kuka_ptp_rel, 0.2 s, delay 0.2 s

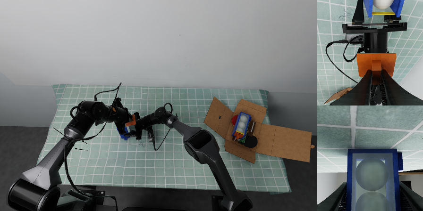R joints 37 141 -103 76 52 69, 336 169 48, -14 85 -50, -99 -16 0, 52. L joints -16 86 -71 -19 58 -115, 314 126 230, 25 -37 -90, 96 24 17, 9. Camera -7 -4 911, 50 1 -87, 3 -100 0

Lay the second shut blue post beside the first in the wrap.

R: PTP_REL {A1 1.75, A2 -1.15, A3 -0.34, A4 -2.37, A5 -2.30, A6 -0.13}
R: GRIP(10.4)
L: PTP_REL {A1 0.58, A2 0.06, A3 1.85, A4 -0.16, A5 -1.63, A6 0.88}
L: GRIP(0.0)
